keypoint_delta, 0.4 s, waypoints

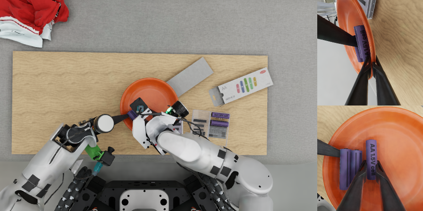R -6 757 -10, -37 82 44, 76 0 65, 13. L -56 757 -34, 79 55 28, -51 83 -21, 4. Camera 830, 4 100 0, 100 -4 0

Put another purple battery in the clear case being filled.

R554473492495496494471496483 L500500500502496501497504499
